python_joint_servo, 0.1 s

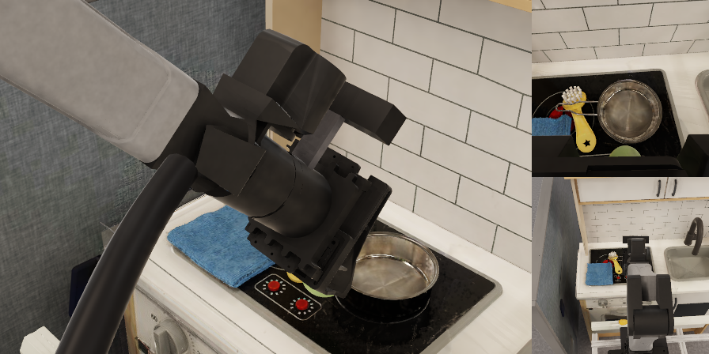R joints -2 82 35 1 1 1, 335 -14 54, 70 -4 -71, -6 -100 -1, 38. Camera -64 -347 502, 59 59 -55, 71 -70 0
arm.servo_j([-0.041, 1.426, 0.618, 0.021, 0.009, 0.021])
arm.gripper.move(0.038)

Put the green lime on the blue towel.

arm.servo_j([-0.011, 1.348, 0.681, -0.120, 0.053, 0.049])
arm.gripper.move(0.030)
